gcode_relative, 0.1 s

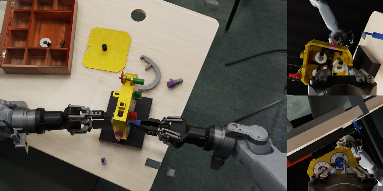R 389 165 81, -21 98 2, -87 -20 46, 19. L 371 241 81, 44 -90 -6, -25 -6 -97, 33. Camera 108 33 1015, 35 15 -92, 40 -92 0

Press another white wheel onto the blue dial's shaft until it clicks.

T1 G91 G1 X-0.3 Y1.3 Z0.1 A0.4 B-3.0 C0.0 S0.0
T2 G91 G1 X0.0 Y0.0 Z0.0 A0.0 B0.0 C0.0 S0.0
